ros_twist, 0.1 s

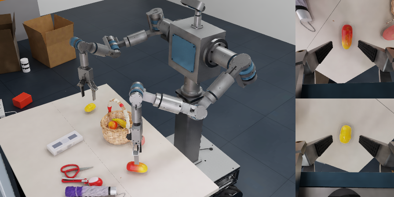R 557 -334 103, 0 0 -100, 47 -88 0, 76. L 583 288 105, -1 1 -100, -66 -75 0, 75. Camera 1204 1305 1275, -46 -69 -56, -83 56 0

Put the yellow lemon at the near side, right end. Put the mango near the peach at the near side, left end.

right_twist: {linear: {x: 0.001, y: -0.008, z: -0.015}, angular: {x: 0.00, y: 0.00, z: 0.00}}
right_gripper: {position: 0.077}
left_twist: {linear: {x: 0.004, y: -0.008, z: -0.011}, angular: {x: 0.02, y: -0.05, z: 0.00}}
left_gripper: {position: 0.076}
